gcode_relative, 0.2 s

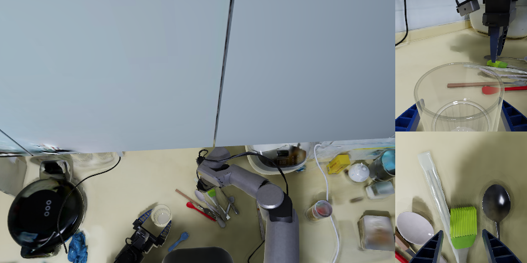R 438 -109 38, 0 0 -100, 38 -92 0, 42. L 321 105 80, 78 -61 -11, -62 -79 0, 80. Camera 70 -25 1315, 46 -3 -89, -6 -100 0

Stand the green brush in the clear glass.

T1 G91 G1 X-0.1 Y0.4 Z-3.1 A0.0 B0.0 C0.0 S41.8
T2 G91 G1 X0.0 Y0.0 Z0.0 A0.0 B0.0 C0.0 S72.7
